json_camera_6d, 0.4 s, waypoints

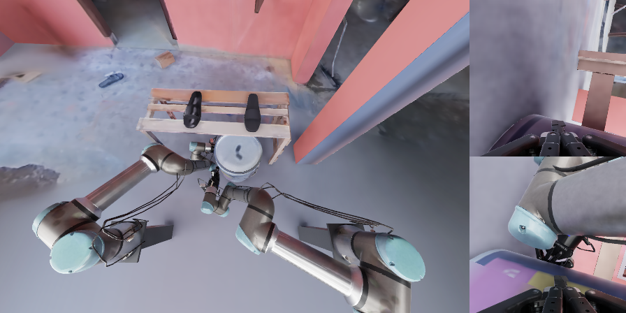R -125 86 1081, 14 -74 65, -20 -67 -72, 0. L -44 -54 1241, 91 8 40, 38 -55 -74, 0. Camera 1178, -1 -38 -92
{"right": {"position": [-0.125, 0.086, 1.081], "rotation": [-0.971, 0.030, 0.239, -0.197, -0.667, -0.719], "gripper": 0.000}, "left": {"position": [-0.044, -0.054, 1.241], "rotation": [-0.162, -0.831, 0.532, 0.378, -0.550, -0.745], "gripper": 0.000}}

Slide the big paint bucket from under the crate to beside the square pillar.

{"right": {"position": [-0.104, 0.108, 1.066], "rotation": [-0.970, 0.138, 0.199, -0.241, -0.639, -0.731], "gripper": 0.000}, "left": {"position": [-0.039, -0.019, 1.228], "rotation": [-0.237, -0.806, 0.542, 0.350, -0.591, -0.727], "gripper": 0.000}}
